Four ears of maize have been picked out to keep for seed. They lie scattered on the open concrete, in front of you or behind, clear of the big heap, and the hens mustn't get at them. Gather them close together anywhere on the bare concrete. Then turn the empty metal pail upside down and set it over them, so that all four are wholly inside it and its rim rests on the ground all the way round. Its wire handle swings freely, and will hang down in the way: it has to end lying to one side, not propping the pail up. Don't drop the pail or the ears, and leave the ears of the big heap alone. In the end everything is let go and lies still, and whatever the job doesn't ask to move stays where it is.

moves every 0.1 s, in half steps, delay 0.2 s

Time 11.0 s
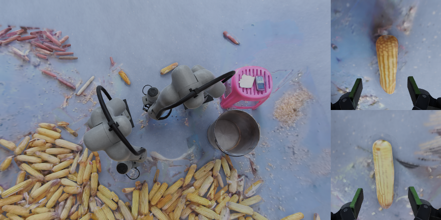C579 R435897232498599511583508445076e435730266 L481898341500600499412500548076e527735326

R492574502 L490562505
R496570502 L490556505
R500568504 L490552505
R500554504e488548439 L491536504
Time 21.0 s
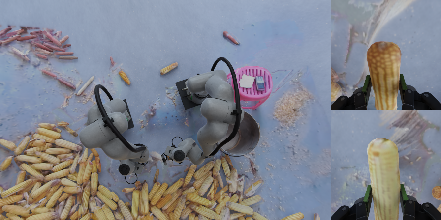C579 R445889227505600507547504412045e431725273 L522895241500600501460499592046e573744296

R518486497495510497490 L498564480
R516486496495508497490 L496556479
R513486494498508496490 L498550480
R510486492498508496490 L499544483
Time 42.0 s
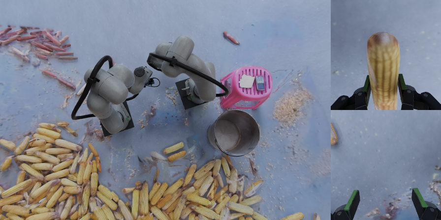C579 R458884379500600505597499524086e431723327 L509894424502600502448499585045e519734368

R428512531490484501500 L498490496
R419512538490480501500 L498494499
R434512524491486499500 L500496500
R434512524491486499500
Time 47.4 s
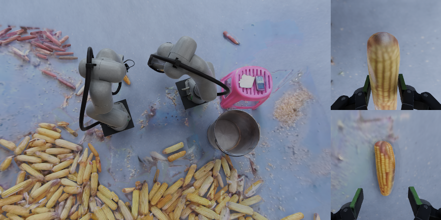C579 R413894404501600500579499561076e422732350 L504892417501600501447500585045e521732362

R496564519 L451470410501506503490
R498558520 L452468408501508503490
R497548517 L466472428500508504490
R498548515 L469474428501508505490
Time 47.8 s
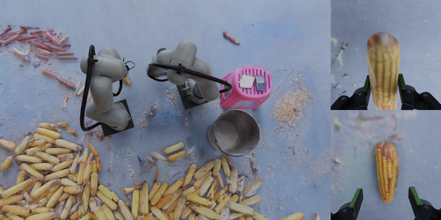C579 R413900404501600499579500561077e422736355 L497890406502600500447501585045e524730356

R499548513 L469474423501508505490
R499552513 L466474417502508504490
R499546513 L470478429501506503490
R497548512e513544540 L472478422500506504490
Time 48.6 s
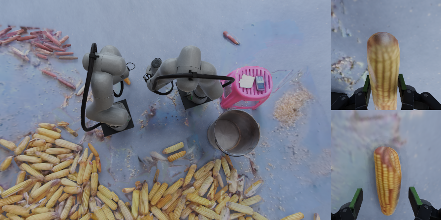C579 R412908404501600499579500562077e422742362 L487886383502600500450501586045e532726347

R498530511 L487484417500508504490
R498524511 L487484408500508504490
R498522511 L490486424500506504490
R498520511503500502492 L494488420500506504490
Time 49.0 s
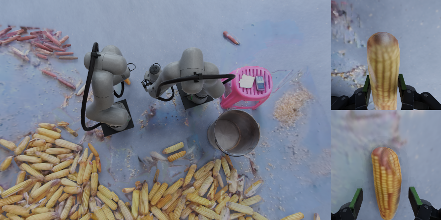C579 R412909405500600499579500561077e422744364 L485884371502600500451501587045e536724344

R498520508502500501492e519522516 L499488416500508504490
R500516504502500501493e521518512 L503488406500508504490
R501510503 L502490422500508504490
R505504503499502502460 L507492418500506504490e531492488
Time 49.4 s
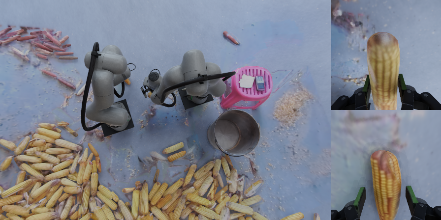C579 R412911405500600500579500562068e423746365 L485884361502600501452500588045e539724341

R501498503499502502460 L510494417500508504490
R497494501499500502460 L513494408500508504490
R499494497500498500460 L511494423500508504490
R500494496498498499460 L512494421500508504490
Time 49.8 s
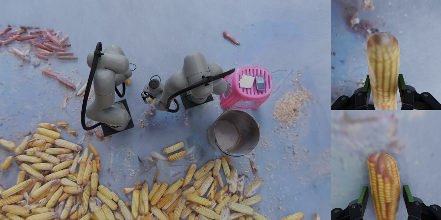C579 R412912406499600500580501560049e425747366 L486884349502600501453500588045e542723338

R503496495499500497460 L516494419498508503490
R502496497499500497460 L517496410498508503490
R502496497499500497460e508496495 L515496425498508503490
R502496497e509496493 L518496420498508503490
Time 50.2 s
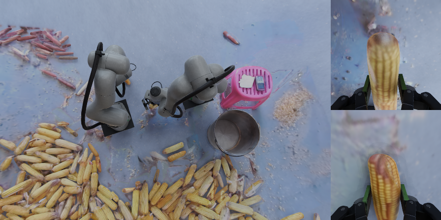C579 R412912406499600500579501561047e426747366 L489884336502600502454500589045e545723334

R502496497 L518498415498508503490
R501496498 L519498402498508503490
R502496501 L514498418497508505490
R502496501 L515498413497508505490
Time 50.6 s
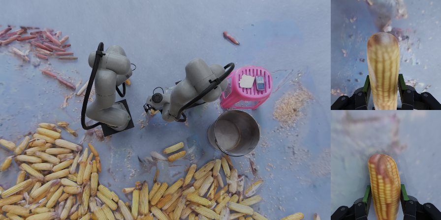C579 R412912406500600500579500561047e426747365 L492884325502600501455500589045e548723331

R502496501 L515500413500508504490
R502496501 L517500405500508504490
L512502421501508503490
L516506419501508503490
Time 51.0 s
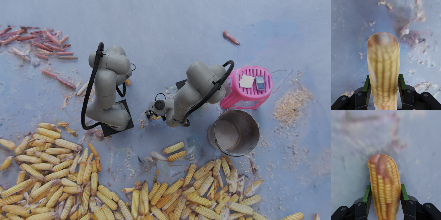C579 R412912405500600499579500561047e427747365 L495883315502600500455501590045e551724329

L519508418502508501490
L523510407502508501490
L520508424502508501490
Re511502497 L522510420502508501490
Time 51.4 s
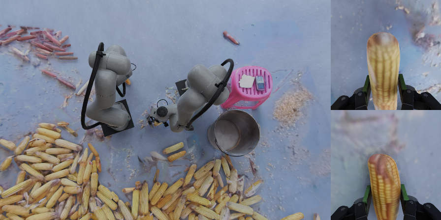C579 R413912406500600500579500561047e427747365 L498883304501600500456501590045e554724325

Re513502498 L524512417503508499490
L529512405503508499490
L522510420503508499490
R500492504 L525514419502508501490
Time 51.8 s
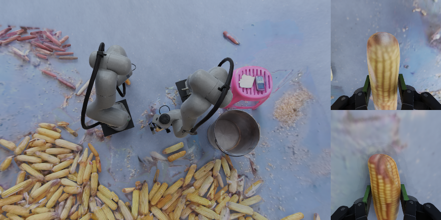C579 R412912405500600500579500561047e428747365 L502884293500600500457500590045e557726321

R498484503 L526518418502508501490
R498474503 L532522407501508498490
R500476500 L526520422501508498490
R500466496 L524540428503508499490
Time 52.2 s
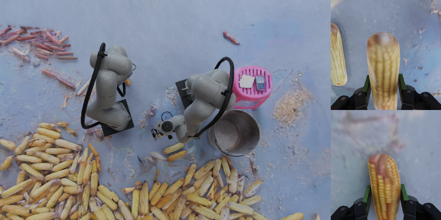C579 R412910406500600500579500561047e429746363 L506885280500600500458500591045e561729315

R501456491 L520558435503508499490
R499446490 L523576434503508499490
R500456488 L515566448503508499490
R500452488 L505574464
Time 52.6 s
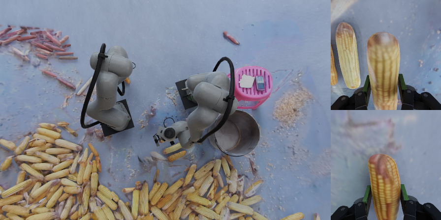C579 R412905407500600501580499560047e431742359 L510891271500600500459500591045e563734308

R499452486 L499574474
R497452486 L496574479
R498460487 L494560483
R500466488 L494552483
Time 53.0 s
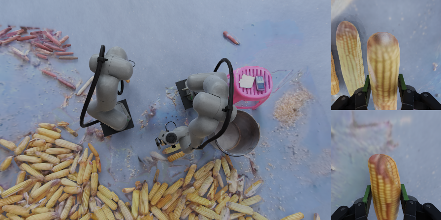C579 R412898407501600500580499560047e431738354 L511900269501600502461499592045e562740300

R499472490 L496544484
R496476491 L499538483
R495480492 L499532483
R497486493 L500528484
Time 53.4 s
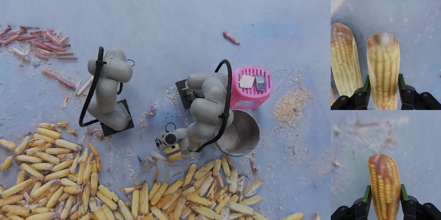C579 R413894407501600500580499560047e431735350 L511906268501600502461498592045e560745295

R497490493 L499528486
R497494493 L501526487
R496496495 L501528487
R496498495 L501524487
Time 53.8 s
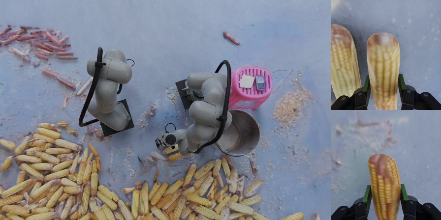C579 R413893406501600500580499560047e431734349 L511908268501600502461498592045e559748293

R495498497 L500518488
R497498498 L500512488
R496496500 L500508488
R497498501 L502506489
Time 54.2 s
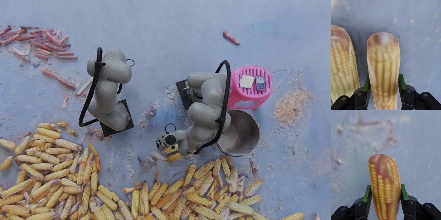C579 R413893406500600499579500561047e431733349 L511911268501600502461498592045e558749292

L502506489
L502506492
L500504496
hold
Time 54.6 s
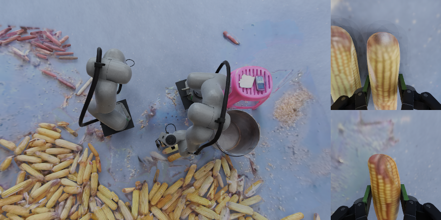C579 R412893405500600499579500561047e431733348 L511911266501600501461499592045e557750292

hold
hold
hold
hold
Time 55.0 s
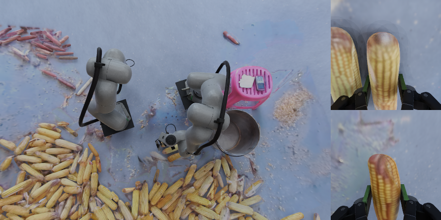C579 R412893406500600500579500561047e431733348 L511911266500600501462499592045e557750292

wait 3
L503500495
L506500490
R521498489500508500490 L508500484
R540494480500514500490 L510500480
R564488466500520500490 L510500483
R580482457500524500490 L510502487
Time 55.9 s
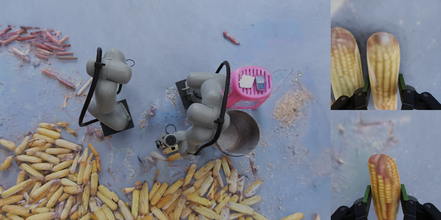C579 R415893404499600500581501558047e432732347 L511911264500600500461500592045e557750292

R586476454501526498490 L510502487
R586474449501526498490 L509502489
R586474446501526498490 L509502489
R584474445501526498490 L508502491
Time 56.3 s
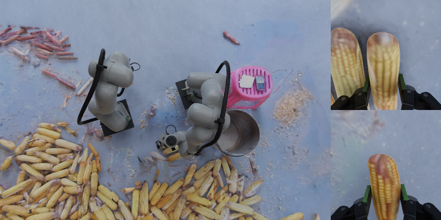C579 R427891398499600499589501546047e434730342 L511911264500600500461500592045e558750291

R565478457501520498490 L508502491
R564478455501520498490 L508504495503500499514
R564478452501522498490 L504504500501500498512
R571478447501524498490 L501502505501500498512
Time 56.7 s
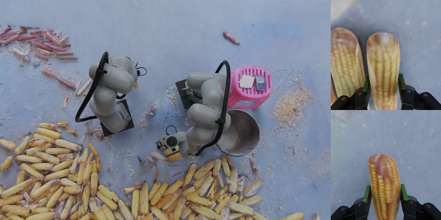C579 R437889392499600500593501536047e436728336 L512911262500600500461500592045e559750291

R556480457501520498490 L499502506501500498505
R557482455501520498490 L499502506
R558482451501524498490 L499502506
R566482444498526499490 L499502506
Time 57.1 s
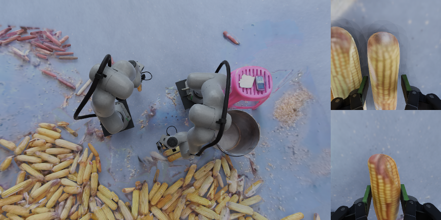C579 R447887385499600500597501524047e436726331 L512911262500600500461500592057e559751291

R556484454498522499490 L499502506
R556484450499522497490 L499488506
R555484447499526497490 L499474506
R562484439498530499490 L499458506
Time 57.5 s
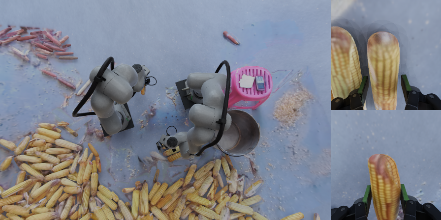C579 R457886378499600500599501511047e437724326 L512911262500600501461499592057e560750291

R550486451501522498490 L502460504
R551486446501524498490 L511434504
R548488443500526500490 L517412510498504499500
R551488438498530499490 L522396513
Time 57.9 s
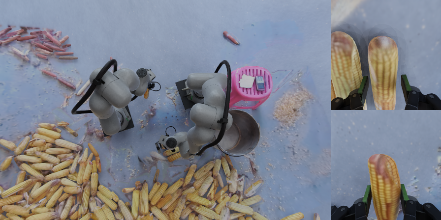C579 R465885370499600501600501497047e436723322 L510908262499600502461498592057e562748293

R552490433498532499490 L531384514497506498500
R550490432498532499490 L540380515496506495500
R548492428498532499490 L544380517496506495500
R536494444498524499490 L542406520496506495500
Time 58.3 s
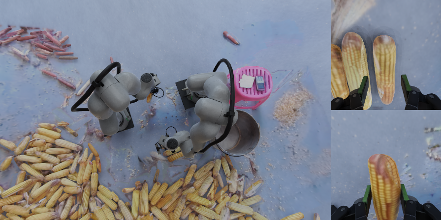C579 R474884359499600501597501477047e436722318 L511893260497600502463497593057e567739301

R536494440498524499490 L543410521496506495500
R537496434498524499490 L545410522496506495500
R544496424500528500490 L546404521496506495500
R536496436501522498490 L548420517495504492500
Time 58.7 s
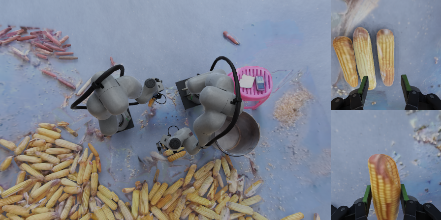C579 R479884349499600500593501464047e436722315 L513880261495600502465496594057e571730313

R537498431501524498490 L555422517495504490500
R536498428498526499490 L559420519495506490500
R539498419498530499490 L561414518493506489500e339454702
R533498433498524499490 L566432514492506486500e342468683
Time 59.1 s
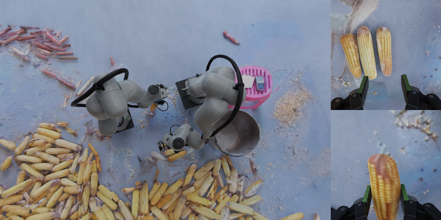C579 R484884340499600501588501453047e437721312 L514869261492600503466494594057e568724326

R534498432500524500490e511502469 L575428515490506482500e344484691
R536500428500524500490e512502468 L575414510487508483500
R540502417500528500490 L576400506487508483500
R535502434500520500490 L563414503488504486500
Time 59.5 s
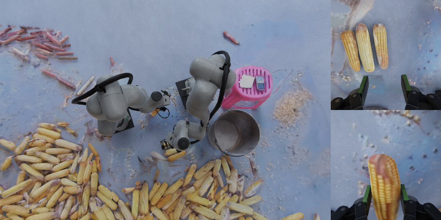C579 R489884329500600501581501441047e438721309 L520860264491599505470492595057e555719344

R536504436500520500490 L561416507488504488500
R538506432499520502490 L563418512491504492500
R543508421499524502490 L569414518493504496500
R537510434499520502490 L561428515493502496500
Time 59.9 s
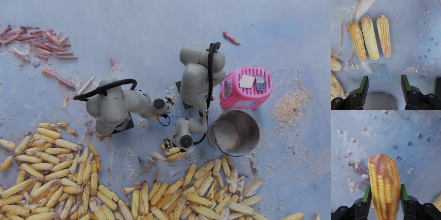C579 R493883318501600501572500431047e439722305 L526848264495600502473496596057e545720361

R535514430500520504490 L561428518493502496500
R534518427500520504490 L564430522493502496500
R536518417500524504490 L571424526495502497500
R532518431501518505490 L561438523495502497500
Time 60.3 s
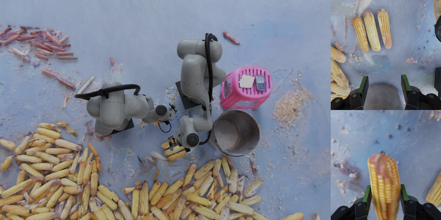C579 R498883305502600500561499421047e441722301 L535836265495600502476497597057e542723373

R531520430501520505490 L566438526495502497500
R532524428501522505490 L571440529495504497500
R531526421501526505490 L581436532496504495500
R526524437500522507490 L571448529496502495500
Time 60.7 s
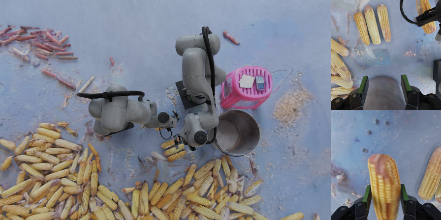C579 R502884294503600500551499414047e443724297 L542827267493600501479498598057e541725380

R524542444500518507490 L576452532497502493500e505520554
R523558453500514507490 L582456535497504493500
R523574453501514505490 L591452538499504495500
R523570465501512505490 L575462534498504496500
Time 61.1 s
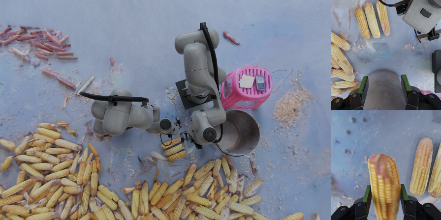C579 R504888285502600500543499410047e449727293 L552820270492600500481498598057e541727385

R522578476502508504490 L578466537498504496500
R518582485 L584468543499504495500
R516588489 L594468549499504495500
R513576494 L582474542499502495500
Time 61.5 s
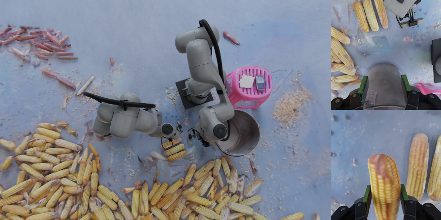C579 R506896281501600501539500408047e457732289 L561815274491600500485499599057e542728389

R512568496 L583476548
R513558498 L586480554499502495500
R513554498 L595480559499502495500
R512544500 L580486553
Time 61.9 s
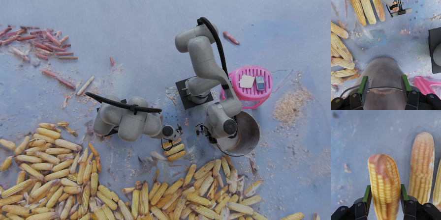C579 R506904279501600501538501407047e464738287 L572811279491600500487499599057e541730392

R512542500 L578490556499502495500
R509542501 L580492562e498520534
R509542501 L587494569500504496500e498520534
R507538500 L574496559
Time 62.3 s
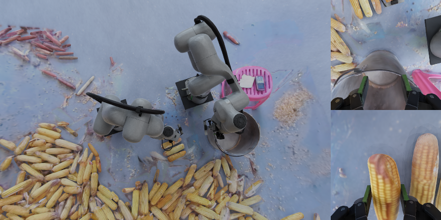C579 R507907279501600501538501407047e467741286 L581809284491600500489499599057e540731394

R506532501 L572500562
R506524501 L575504566500502496500
R507520504 L582504573
R507516504 L568504562500502496500
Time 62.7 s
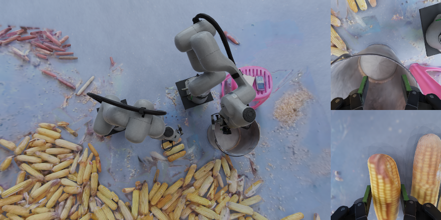C579 R507910279501600501538501407047e469744286 L592808292490599500492500600057e540733397

R505516503 L568508566
R503514502 L568510569500504496500
R502512501 L575514578
R502508501 L561512565
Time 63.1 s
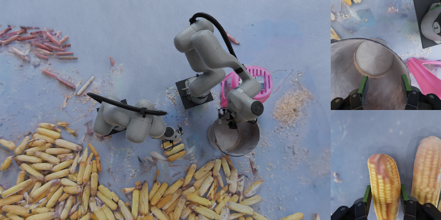C579 R508911279501600501539501408047e470745286 L602808300490599499494500600057e538734397

L556512562501502498500e500512519
L550512556e503510518
R499496502 L549512555
R499496502 L543512549502502497500
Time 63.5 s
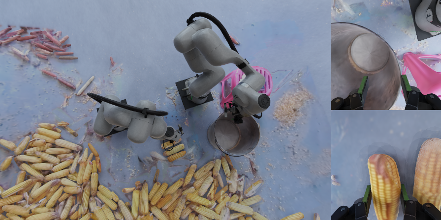C579 R508912279500600501539501408047e471746286 L609809307489599499496501600057e538735398

R499496502 L537510543
R499496502 L528510535
R497496501 L525510532
R498496499 L524510531
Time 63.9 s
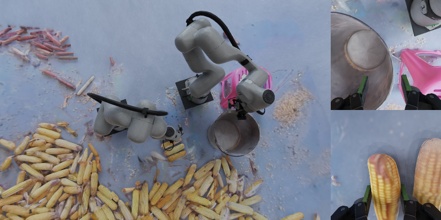C579 R508912279500600501539501408047e471746286 L614810312489599499497501600057e538735398

R498496499 L524510531502500497500
R498496499 L525510529
R498496499 L523510528
R498496499 L521510527
